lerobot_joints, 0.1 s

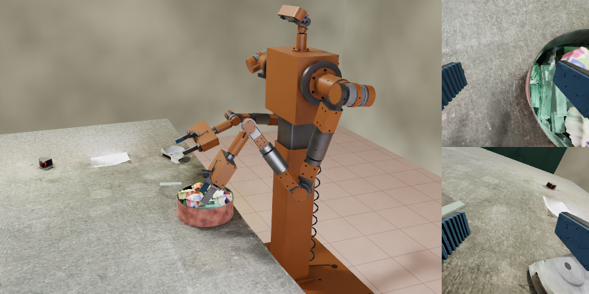R joints 69 -70 -84 -120 13 29 -8, 389 -384 114, 94 1 -33, 11 -96 27, 88. L joints -98 -104 129 -126 24 110 -11, 472 210 145, 55 -7 -83, -22 -97 -7, 88. Camera 941 1680 888, -32 -88 -34, -94 34 0
{"right_j1.pos": 69.0, "right_j2.pos": -70.1, "right_j3.pos": -84.0, "right_j4.pos": -119.7, "right_j5.pos": 12.5, "right_j6.pos": 28.8, "right_j7.pos": -7.7, "right_grip.pos": 100, "left_j1.pos": -98.1, "left_j2.pos": -104.0, "left_j3.pos": 129.2, "left_j4.pos": -126.3, "left_j5.pos": 24.3, "left_j6.pos": 109.6, "left_j7.pos": -10.7, "left_grip.pos": 100}

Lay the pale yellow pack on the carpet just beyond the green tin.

{"right_j1.pos": 69.0, "right_j2.pos": -70.1, "right_j3.pos": -84.0, "right_j4.pos": -119.7, "right_j5.pos": 12.5, "right_j6.pos": 28.8, "right_j7.pos": -7.7, "right_grip.pos": 100, "left_j1.pos": -100.6, "left_j2.pos": -105.7, "left_j3.pos": 128.9, "left_j4.pos": -121.2, "left_j5.pos": 22.3, "left_j6.pos": 110.6, "left_j7.pos": -11.6, "left_grip.pos": 100}
